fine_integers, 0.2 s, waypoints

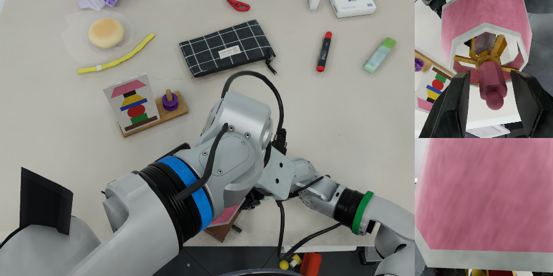R 230 10 147, -10 98 19, 99 10 1, 46. L 226 8 239, 9 16 -98, -89 45 -1, 36. Camera 76 32 671, 43 -7 -90, -15 -99 0
22951,1039,14737,-9945,-11100,-12184,4568,22606,778,23932,-15595,25389,1365,3642

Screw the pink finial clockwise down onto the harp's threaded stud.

22986,1029,14733,-9928,-11138,-12051,0,22729,961,23867,-16437,25054,1388,3730
